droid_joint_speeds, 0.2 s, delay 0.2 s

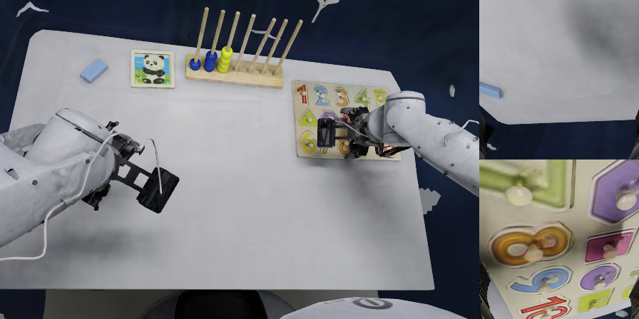R joints -19 -48 0 -68 -63 -38 40, 521 -295 19, 28 -1 -96, 96 -4 28, 118. L joints -8 -21 25 -115 75 -47 -25, 376 272 150, 22 -13 -97, -83 49 -26, 120. Camera 147 196 850, 34 -22 -92, -7 -98 21

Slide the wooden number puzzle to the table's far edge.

[0.03, -0.05, 0.01, 0.08, 0.00, -0.04, -0.01, 0.02, 0.00, 0.00, 0.00, 0.00, 0.00, 0.00, 0.00, 0.00]
